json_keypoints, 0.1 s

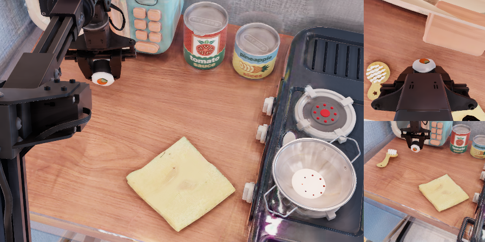R 410 95 46, -2 1 -100, 29 -96 -1, 26. Camera 6 -129 594, 53 14 -84, 26 -97 0
{"arm": {"points": [412.4, 94.0, 166.2, 403.0, 116.9, 46.5, 416.4, 72.4, 46.0]}}

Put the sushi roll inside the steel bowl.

{"arm": {"points": [410.9, 94.5, 170.6, 407.8, 105.1, 50.7, 413.6, 85.9, 50.5]}}
